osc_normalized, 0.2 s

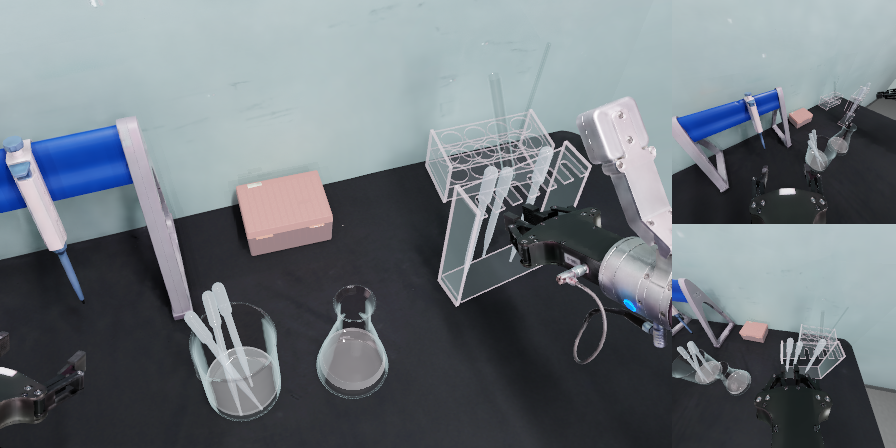R 564 -222 224, 84 22 -50, 25 -97 0, 16. L 514 256 224, 76 -40 -51, -46 -89 0, 68. Camera 166 62 799, 60 -13 -79, -22 -98 0

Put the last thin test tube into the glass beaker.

[0.136, -0.094, 0.137, -0.001, 0.009, 0.010, 0.53, 0.000, 0.000, 0.000, 0.000, 0.000, 0.000, -1.00]
